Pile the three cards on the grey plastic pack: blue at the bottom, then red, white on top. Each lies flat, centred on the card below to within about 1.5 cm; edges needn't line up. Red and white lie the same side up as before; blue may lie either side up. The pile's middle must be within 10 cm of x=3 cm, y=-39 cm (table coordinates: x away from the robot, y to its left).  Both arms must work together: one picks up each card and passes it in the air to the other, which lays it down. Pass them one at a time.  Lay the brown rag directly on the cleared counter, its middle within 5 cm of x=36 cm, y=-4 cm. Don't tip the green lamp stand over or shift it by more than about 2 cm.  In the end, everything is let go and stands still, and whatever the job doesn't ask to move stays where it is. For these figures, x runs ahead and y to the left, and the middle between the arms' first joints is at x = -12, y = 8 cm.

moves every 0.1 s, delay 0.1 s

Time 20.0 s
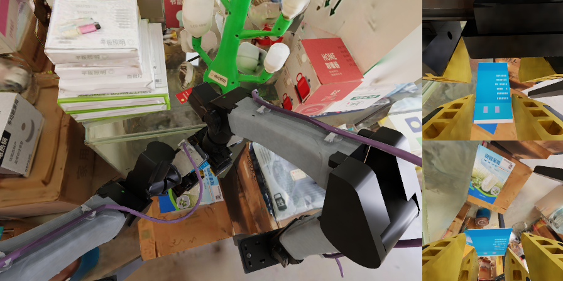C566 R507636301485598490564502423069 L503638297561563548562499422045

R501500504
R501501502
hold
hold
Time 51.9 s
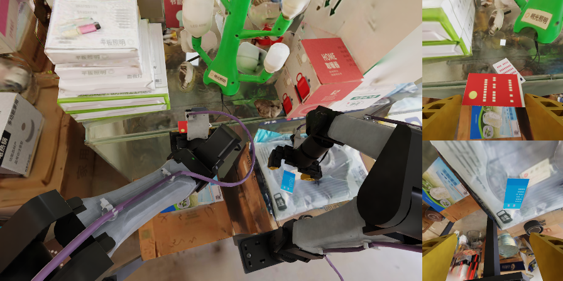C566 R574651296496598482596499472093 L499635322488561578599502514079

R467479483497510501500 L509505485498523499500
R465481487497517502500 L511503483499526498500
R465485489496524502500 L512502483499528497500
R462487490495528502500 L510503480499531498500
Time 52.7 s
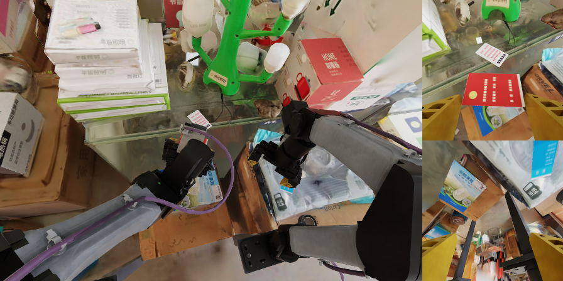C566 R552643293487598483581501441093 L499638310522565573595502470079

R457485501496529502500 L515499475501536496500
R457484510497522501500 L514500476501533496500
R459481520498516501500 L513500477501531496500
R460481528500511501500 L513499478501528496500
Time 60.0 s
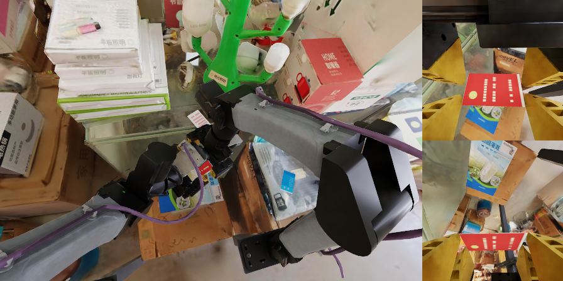C566 R506638301475595480561499420082 L503639297561563548563499422079

R500501500500500500494
R500501500500500500494
R500501500500500500494
R500501500500500500495
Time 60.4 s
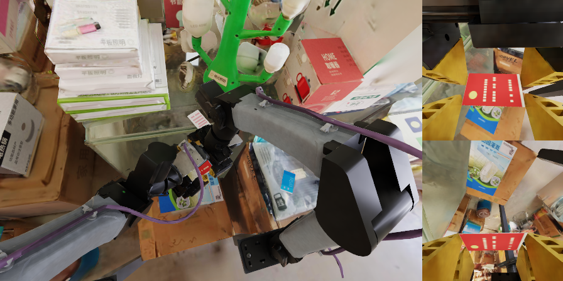C566 R506638301475595480561499420078 L503639297561563548563499422079

R500501500500500500495
R500501500500500500507
hold
hold
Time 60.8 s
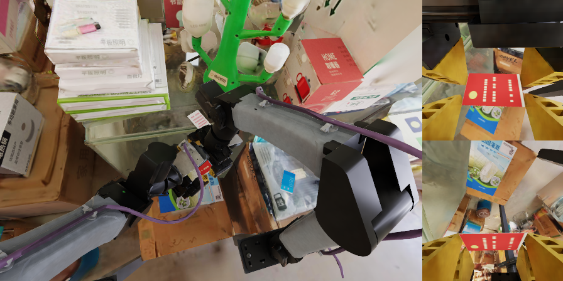C566 R506638301475595480561499420078 L503639297561563548563499422079

hold
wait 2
L500500500500500499514
L500500500500500499514
L500500500500500500509
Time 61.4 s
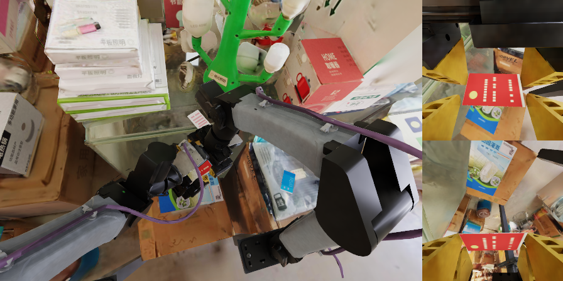C566 R506638301475595480561499420078 L503639296561564548563499422091

hold
L501499501
L501499501
L501499501
hold
R514502506 L494493495500500499495
R528503512 L487487490500499499495
R530504512 L485485488501499499494
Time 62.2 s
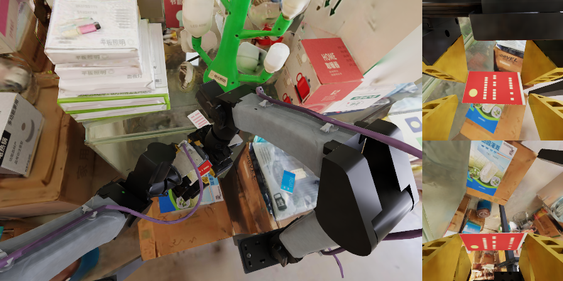C566 R508638302475595481560500420078 L501639296560564548563499423088

R537504502 L492485496501494499494
R539504489499496499500 L500490505500489499494
R543503484499496499500 L502497509499485501494
R544499483500496499500 L503497513500482501494
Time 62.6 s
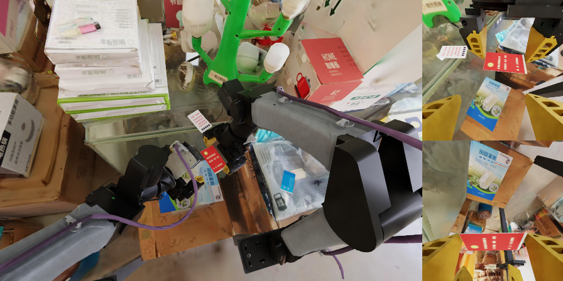C566 R520640303474595481558500418078 L499636295558563552568498427079

R544499481500496499500 L504497517500481501494
R544500476499495499500 L504495522501480500494
R534501478498495499500 L502493520502483500494
R535501479497495499500 L502492519502483500494
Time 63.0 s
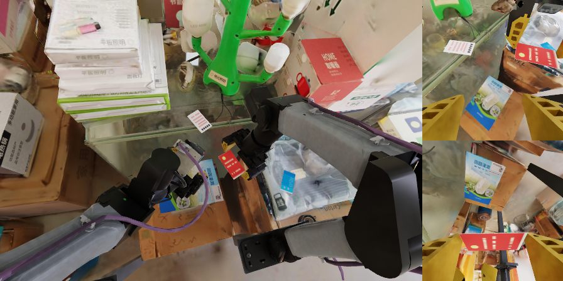C566 R532639299473595484557502418078 L501637298549564559578498438071

R537502479497495499500 L503493519502482500494
R544503476497496499500 L505493521502480500494
R534502478497495498500 L503494517502484501495
R534504483497494499500 L501495516502483501500
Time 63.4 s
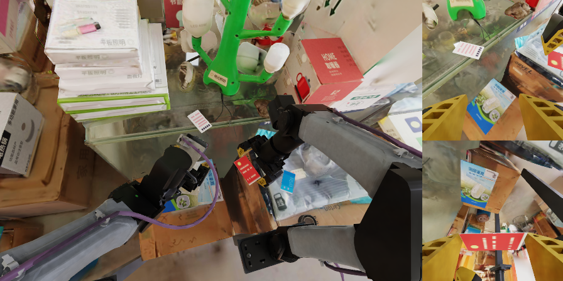C566 R544640296474595484556502417078 L502637303540563566586498449063

R536508489497494499500 L500496516501482502500
R544511490497495499500 L502497517501480502500
R535511489496494499500 L501496514501483501500
R533514489495492500500 L499497514501482502500
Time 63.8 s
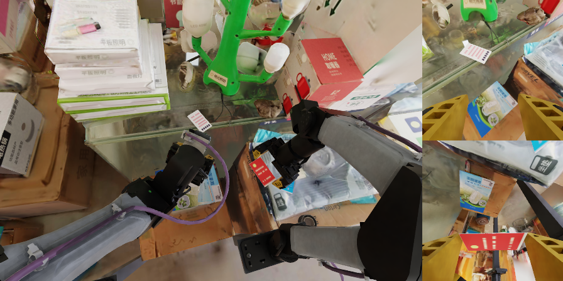C566 R556642296475596487555503417079 L504637307531563571592498462062

R535515490495491500500 L498498515501481502500
R541516492495492500500 L501498517501479502500
R539517498498484499500 L502498518501476502500
R536517505501476498500 L501498520500472503500
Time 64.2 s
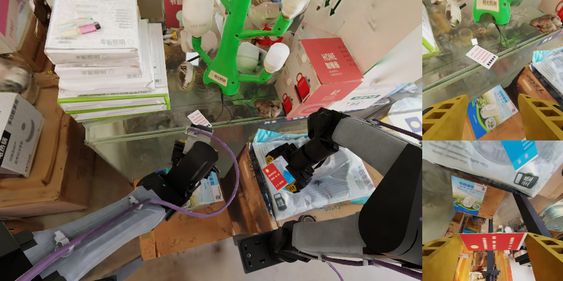C566 R567646293475595481559499419079 L505637312519563575597497477062

R535518511504470497500 L499498521500470503500
R537519512505468497500 L497499520500468504500
R538519511505467496500 L493502517500468505500
R539519511504467496500 L492503515500467505500
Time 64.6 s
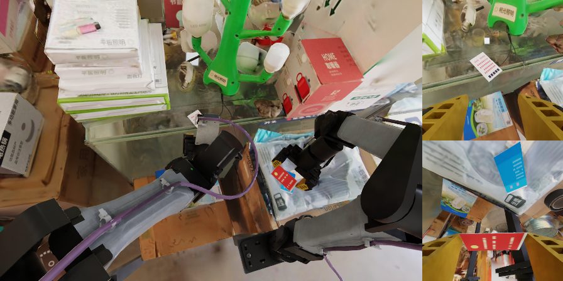C566 R576652295482596479578501437079 L509636321500563578600495503062

R539520512504467496500 L491504513499468506500
R539520512504467496500 L490503512499468507500
R530530510503475497500 L489502510499469508500
R521538507502482498500 L487503505498471509500
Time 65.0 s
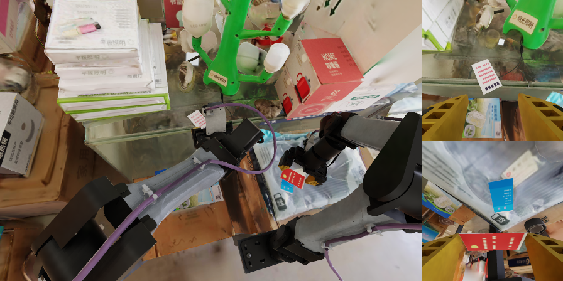C566 R585658296491597479592500460079 L512637329480564575595492531062

R514537506501488498500 L485503499498476510500
R509526503501492499500 L481508499497479511500
R506515500500495499500 L479510501497482511500
R504509497499497499500 L479509500497487512500
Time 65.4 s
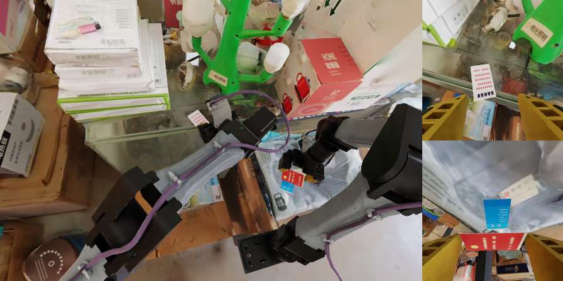C566 R588665299494598481595500468079 L514639334468565569586490550062

R503508494497498500500 L477510498497491512506
R502508492497498501500 L474508499498494512507
R501507492497498501500 L477506503499496511500
R500506493497499501500 L480505504500497510500
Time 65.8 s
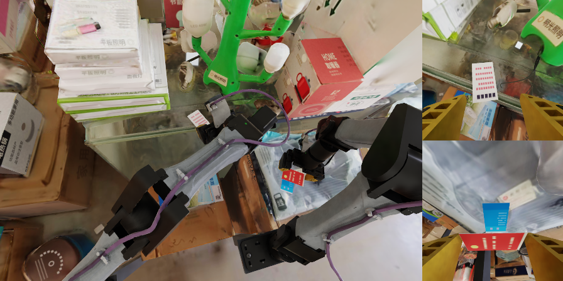C566 R589666299494598481595500469079 L512642335463566565583493555068

R500504495 L483507504500498510500
R500502497 L485508504500498510500
L486509504500499510500
L486508505500499509500
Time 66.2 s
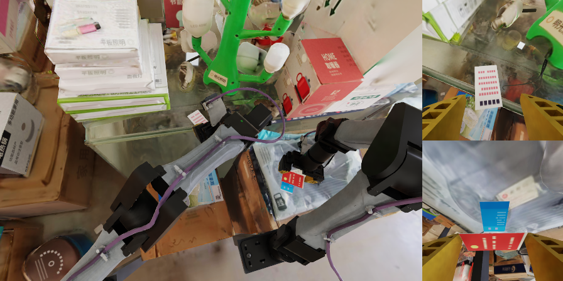C566 R589667298494598479595500470079 L509645336461566564583495556068

L488502505501499509500
L489500503501499508500
L491500501501499509500
L492499500501500508500
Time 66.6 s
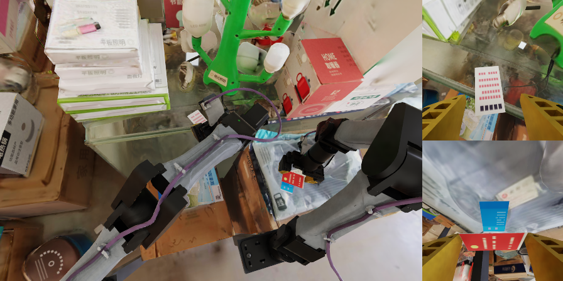C566 R589667297494598479595500470079 L509646337460566564583495556068

L492498501501500508500
L491498500501500508500
L492499500501499508500
L493500499500499506500
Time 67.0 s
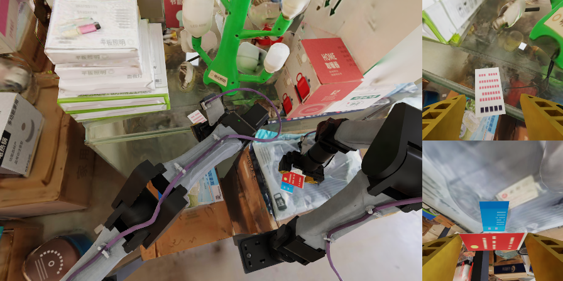C566 R589667297494598479595500470079 L508645338458564565583497556068

L495500499500499504500
L496499498499500503500
L498497498
L499498498
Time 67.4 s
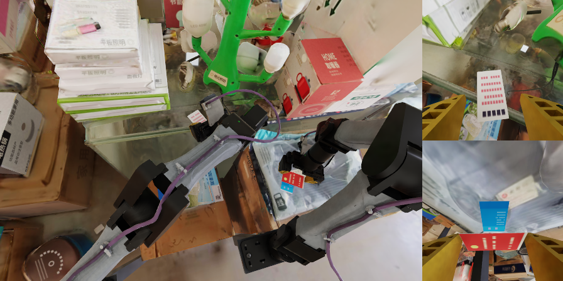C566 R589667297494598479595500470079 L507646338456562565583500557068

L499498499
L500498499
hold
L501498500
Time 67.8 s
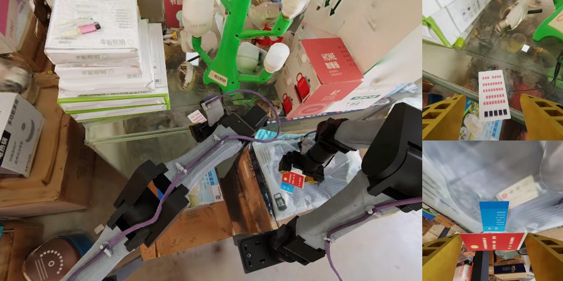C566 R589667297494598479595500470079 L506646338455562564583501556068

hold
hold
L501498500
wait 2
R499507500 L499505500500497499500
R499515500 L496511500500495499500
R500521500500500499500 L497517500500495499500
R501523502 L495526498499496500500
R502519505502500498500 L495531497499497501500
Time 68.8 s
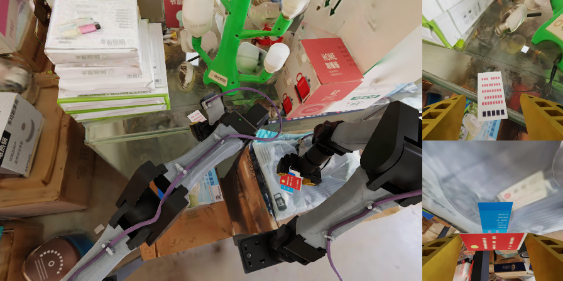C566 R588672296493597477595500470079 L507646338455562564581499558068

R503516507503500497500 L495531498
R503510507503500497500 L496528499
R503506506502500498500 L497524500
R503503506 L498519501
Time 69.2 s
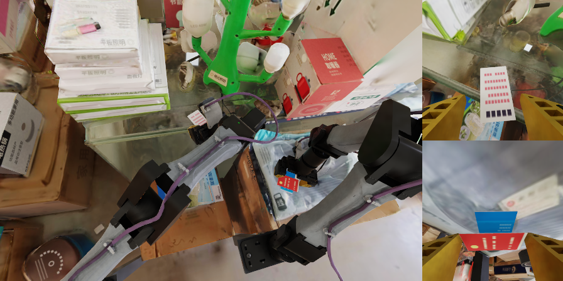C566 R588676296493597478595500470079 L506649337454563563581502558068

R502502505 L498518501
R502501505 L497518500
R502501506 L497518500
R502501505502500498515 L497516500
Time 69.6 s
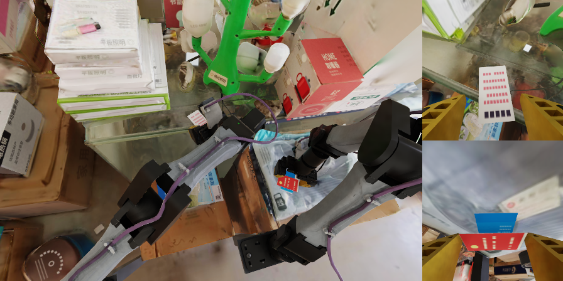C566 R588676296493597478595500470079 L506651337454563563581501559068

R502500505501500498515 L498511501
R502500504501500499510 L498509499
R501499502 L498509498
R501500502 L498509497497500501500
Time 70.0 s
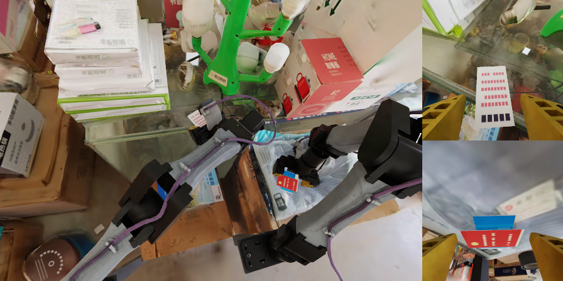C566 R589676297494598479595499469092 L506651338453560564580497560068

R501499502 L498508497496500501500
R501499502 L498508497496500501500
R501499502 L499508497496501501500
R501494502 L499508496495501501500
